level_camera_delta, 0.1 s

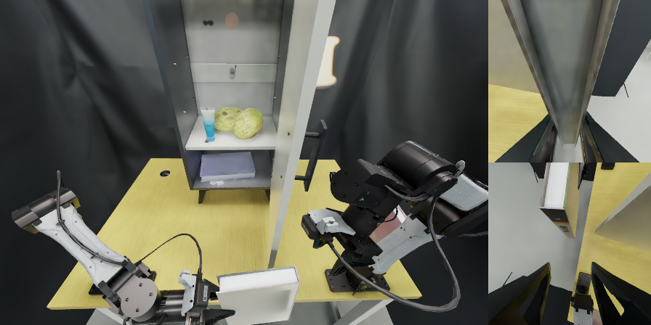R 179 402 188, -42 88 -24, -23 15 96, 60. L -33 510 134, 98 16 8, 9 -3 -100, 31. Camera 723, 0 61 79, 100 0 0

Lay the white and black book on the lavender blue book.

R512518518497497497501 L475522507495492504469
